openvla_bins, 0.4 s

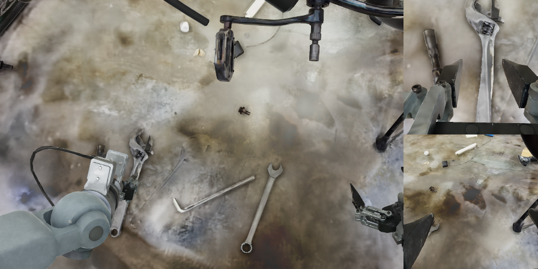R 324 77 1100, -24 -64 73, 95 -29 6, 101. L -167 84 1266, 11 -20 97, 96 26 -5, 43. Camera 1332, 0 -21 -98

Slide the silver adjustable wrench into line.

128 128 128 128 128 128 255 137 128 125 128 130 133 110
